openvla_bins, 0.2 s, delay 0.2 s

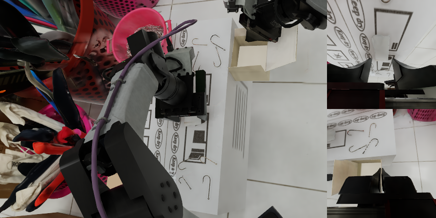R 208 -176 773, -52 13 84, 19 -94 27, 2. L 63 15 752, 44 18 88, 90 -6 -43, 66. Camera 697, -46 -21 -86

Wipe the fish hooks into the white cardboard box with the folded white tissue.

128 128 128 128 128 128 1 127 128 126 130 128 127 192
